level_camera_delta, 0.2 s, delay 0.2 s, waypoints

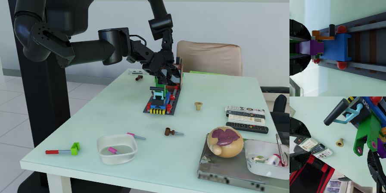R 128 365 1104, 73 63 26, 47 -74 48, 30. L 88 434 1282, -13 81 -58, 97 -1 -23, 29. Camera 556, 0 37 93, 100 0 0

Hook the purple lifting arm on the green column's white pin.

R500500500500500500501 L500500500500500500516
